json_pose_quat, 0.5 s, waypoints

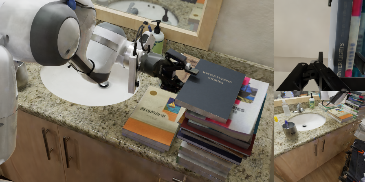R 485 372 245, 79 -61 3, 2 -2 -100, 60. Camera 210 -266 813, 13 72 -68, 99 -10 8
{"arm": {"position": [0.485, 0.372, 0.245], "rotation": [0.315, -0.310, 0.624, -0.644], "gripper": 0.060}}

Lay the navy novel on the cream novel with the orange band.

{"arm": {"position": [0.481, 0.372, 0.242], "rotation": [0.329, -0.331, 0.624, -0.627]}}
